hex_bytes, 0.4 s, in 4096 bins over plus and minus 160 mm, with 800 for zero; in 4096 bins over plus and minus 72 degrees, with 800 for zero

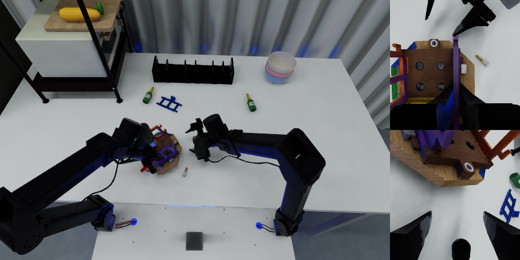R -12 799 485, -66 66 36, -21 -61 76, 69. L -129 737 388, 51 81 30, 48 2 -87, 5. Camera 853, 1 83 56, 100 -1 0

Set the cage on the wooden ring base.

8008008008008008003508277F47F07FE7FC801FFF
